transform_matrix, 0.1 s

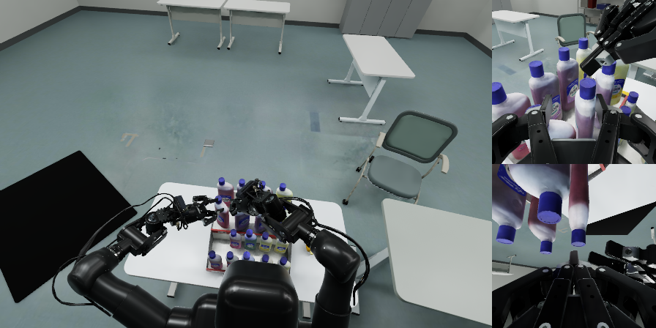R 449 89 400, 46 60 -66, -80 60 0, 0. L 437 146 379, 55 -79 -28, -82 -57 0, 54. Camera -42 8 1223, 65 4 -76, 9 -100 3
right matrix: -0.394 -0.798 0.456 0.449 -0.526 0.603 0.600 0.089 -0.754 -0.004 -0.657 0.400; gripper: 0.000
left matrix: 0.158 -0.822 0.547 0.437 -0.236 -0.569 -0.788 0.146 0.959 -0.005 -0.284 0.379; gripper: 0.054

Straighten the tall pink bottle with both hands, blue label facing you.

right matrix: -0.379 -0.799 0.467 0.460 -0.508 0.601 0.617 0.108 -0.774 -0.003 -0.634 0.398
left matrix: 0.157 -0.807 0.570 0.451 -0.222 -0.591 -0.775 0.162 0.962 -0.005 -0.272 0.375; gripper: 0.055
